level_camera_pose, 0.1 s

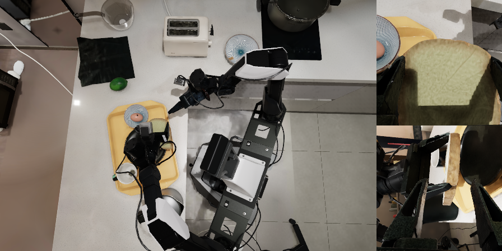R -62 822 208, -81 33 -49, 20 93 30, 44. L -128 851 160, 10 53 84, 98 -22 2, 84. Camera 1011, 0 98 18, 100 0 0
R485705302419533451520593530044 L468713290510553584598478502084

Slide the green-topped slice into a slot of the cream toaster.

R484706302420533451520593530044 L468713290510553584598478502080
